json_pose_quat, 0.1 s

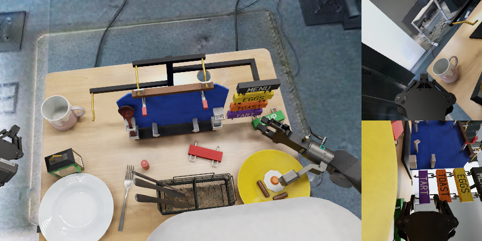R 372 -243 73, 66 75 -2, 5 -1 100, 45. L 402 422 203, 92 -34 -18, -36 -62 -70, 0. Camera 96 43 912, 36 -5 -93, -13 -99 0
{"right": {"position": [0.372, -0.243, 0.073], "rotation": [0.232, 0.265, 0.664, 0.659], "gripper": 0.045}, "left": {"position": [0.402, 0.422, 0.203], "rotation": [0.141, -0.646, 0.415, -0.625], "gripper": 0.000}}

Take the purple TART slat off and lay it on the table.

{"right": {"position": [0.374, -0.240, 0.073], "rotation": [0.240, 0.256, 0.661, 0.663], "gripper": 0.046}}
